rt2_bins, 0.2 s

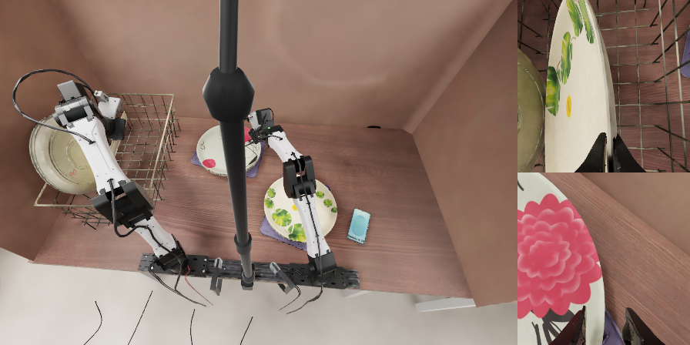R 621 23 78, 64 30 -70, 58 -79 19, 20. L 342 466 336, 52 14 -84, 6 -99 -13, 4. Camera -180 -30 964, 54 2 -84, 8 -100 2

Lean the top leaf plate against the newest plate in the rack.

0 128 128 128 128 128 128 203 129 128 127 128 129 127 255
